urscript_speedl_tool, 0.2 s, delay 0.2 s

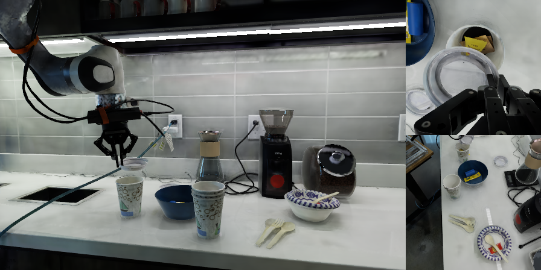R -265 156 733, 5 99 13, -95 8 -31, 10. Camera 325, 0 9 100, 100 1 0

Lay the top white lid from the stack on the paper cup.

speedl(in_tool([0.043, 0.034, 0.032, -0.02, -0.04, 0.01]), a=5)
rq_move(255)
